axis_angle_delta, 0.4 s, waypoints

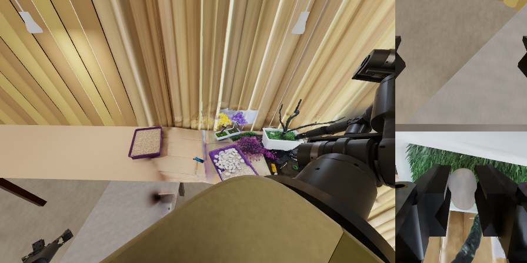R 235 -946 176, 48 -29 -83, 48 88 -3, 17. L 593 426 8, 73 4 -69, 3 -100 -2, 77. Base. Head -34 41. Camera 103 -34 795, 61 -43 -67, -58 -82 0

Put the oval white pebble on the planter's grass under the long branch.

right position: 1.8 -1.8 -1.3; gripper: 1.0
left position: 0.0 0.0 0.0; rotation: -0.28 -0.95 0.10 0.1
base: 0.0 0.0 0.0
